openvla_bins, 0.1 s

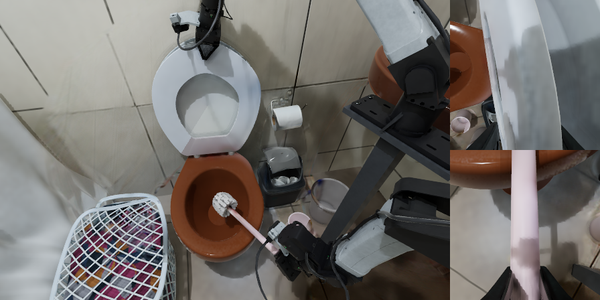R 162 311 695, -31 30 90, 74 -51 43, 20. L -61 -301 712, -21 50 84, -2 -86 50, 39. Camera 1122, -4 -69 -72

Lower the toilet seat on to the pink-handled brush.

125 127 130 128 128 128 0 128 132 124 127 128 126 103
